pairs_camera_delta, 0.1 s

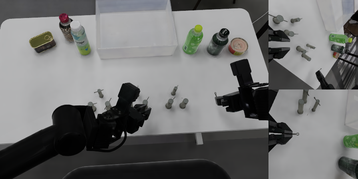R 318 41 809, -24 3 97, 94 -25 24, 3. L 37 72 756, 58 -18 80, 76 49 -44, 16. Camera 846, 0 -38 -93

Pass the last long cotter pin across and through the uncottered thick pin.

R: position x=-14 y=+3 z=-6 rotation rx=+6.3 ry=-3.2 rz=-13.3 grip=-3 | L: position x=+21 y=+2 z=+0 rotation rx=-1.2 ry=+2.2 rz=-0.4 grip=+1
